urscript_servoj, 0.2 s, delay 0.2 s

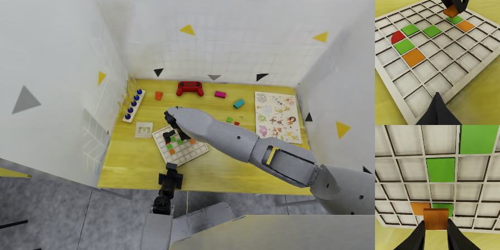R joints -26 -15 52 69 68 -35 89, 511 -71 46, -8 -25 -97, 99 9 -11, 24. L joints -23 10 -20 -91 -4 6 7, 390 37 23, 75 -43 -51, -50 -87 -1, 0. Torso joints -139. Base. Head -17 64. Camera 178 37 886, 42 -13 -90, -31 -95 -1
servoj([-0.4537, -0.2605, 0.9155, 1.2085, 1.1870, -0.6126, 1.5620]) # right
rq_move(187) # right
servoj([-0.4083, 0.1717, -0.3520, -1.5834, -0.0683, 0.1048, 0.1233]) # left
rq_move(255) # left
set_torso([-0.139])
set_base([0.000, 0.000, 0.0000])
set_head([-0.3047, 1.1245])

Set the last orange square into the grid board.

servoj([-0.5107, -0.2116, 0.9933, 1.1145, 1.1775, -0.6010, 1.5703]) # right
rq_move(191) # right
servoj([-0.4113, 0.1719, -0.3529, -1.5934, -0.0722, 0.1394, 0.1212]) # left
set_base([0.000, 0.000, -0.0005])
set_head([-0.3047, 1.1256])
